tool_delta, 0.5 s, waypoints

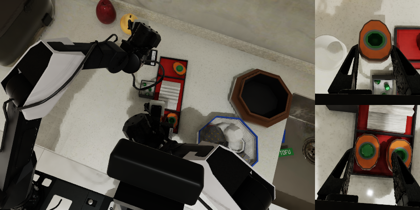R 7 720 160, 11 75 65, 99 -2 -15, 48. L -46 671 375, 10 80 59, 99 0 -17, 40. Camera 781, 1 96 28, 100 -1 0

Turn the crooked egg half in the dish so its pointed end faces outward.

R571516504520502482499 L501479500502500499496
